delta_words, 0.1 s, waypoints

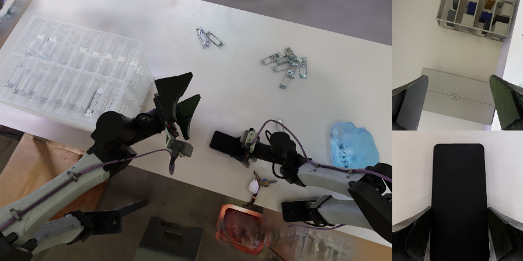R 162 769 133, -81 48 33, 37 -1 93, 76. L -9 427 213, 91 -16 38, 22 97 -11, 86. Camera 788, 0 97 26, 100 0 0

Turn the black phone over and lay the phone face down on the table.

R right 2 down 6 near 4 tipnear 1 cw 1 tipright 1 open 11 L right 1 away 1 tipaway 1 open 1
